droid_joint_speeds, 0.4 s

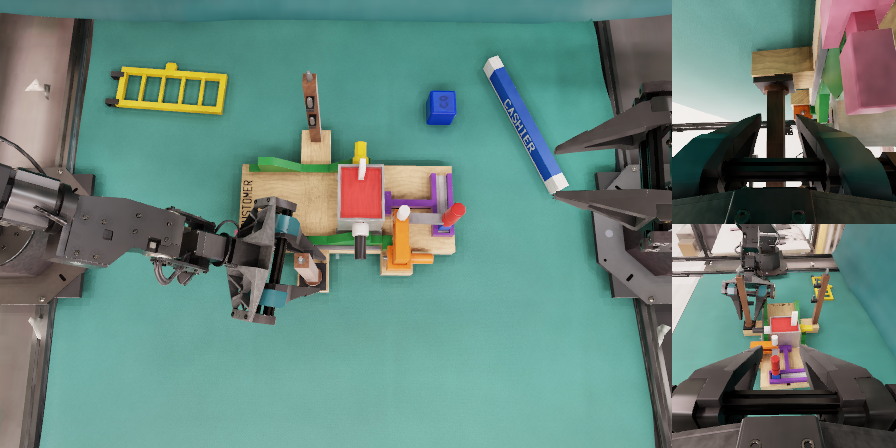R joints -6 -63 65 2 20 -2, 16 -215 248, 8 93 -37, 100 -8 1, 36. L joints -9 4 45 175 4 6, -62 44 67, -10 -71 -70, 99 -16 1, 35. Camera -130 10 673, 22 0 -98, 0 -100 0

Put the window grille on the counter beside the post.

[0.00, 0.00, 0.00, 0.00, 0.00, 0.00, 0.42, -0.01, -0.05, 0.01, -0.28, -0.03, 0.26, 0.40]
